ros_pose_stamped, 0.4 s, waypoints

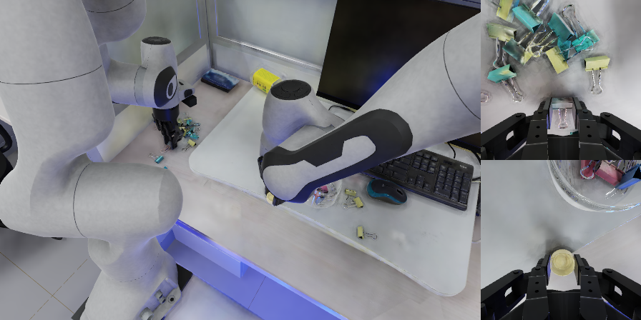R 309 133 83, 0 1 -100, -53 -85 -1, 29. L 370 516 28, -10 2 -100, -27 -96 1, 24. Camera -112 -7 735, 56 31 -76, 48 -87 0
right_pose: {position: {x: 0.3088, y: 0.1327, z: 0.0828}, orientation: {x: -0.961, y: 0.277, z: 0.001, w: 0.006}}
right_gripper: {position: 0.0286}
left_pose: {position: {x: 0.3698, y: 0.5155, z: 0.0281}, orientation: {x: -0.989, y: 0.138, z: 0.049, w: 0.003}}
left_gripper: {position: 0.0240}

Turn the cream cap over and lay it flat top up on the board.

right_pose: {position: {x: 0.3156, y: 0.1113, z: 0.2001}, orientation: {x: -0.961, y: 0.277, z: 0.005, w: 0.021}}
right_gripper: {position: 0.0000}
left_pose: {position: {x: 0.3764, y: 0.4763, z: 0.1310}, orientation: {x: -0.979, y: 0.201, z: 0.029, w: 0.003}}
left_gripper: {position: 0.0000}
